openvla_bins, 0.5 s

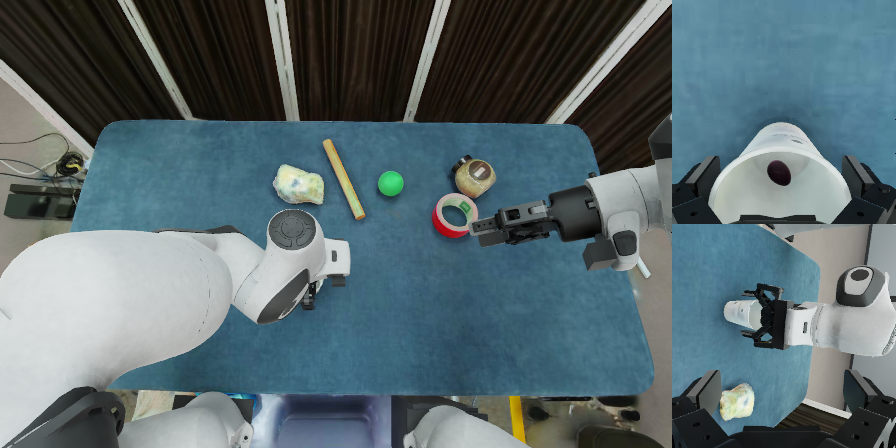R 229 18 579, -86 24 44, -50 -23 -84, 85. L -59 129 829, 1 37 93, 3 93 -37, 85. Camera 871, 0 -36 -93

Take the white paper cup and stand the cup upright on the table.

128 127 128 128 128 128 255 124 108 77 128 127 129 255
